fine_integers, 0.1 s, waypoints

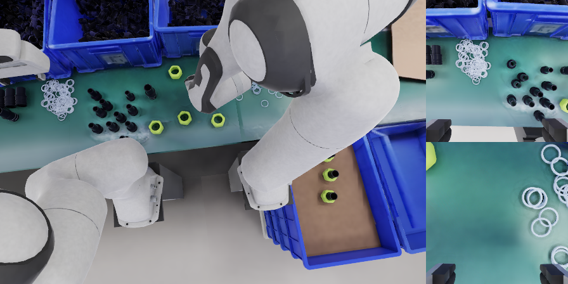R 306 -90 69, 1 0 -100, 21 -98 0, 75. L 279 424 303, 0 0 -100, 2 -100 0, 78. Camera -81 -36 865, 22 -3 -97, -12 -99 0
30583,-8975,6932,31231,3252,223,7474,27900,42398,30327,-31379,-378,40,7800

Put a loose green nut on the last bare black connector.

22506,3109,6932,31163,3822,13,7452,27894,42461,30372,-31378,-368,39,7800
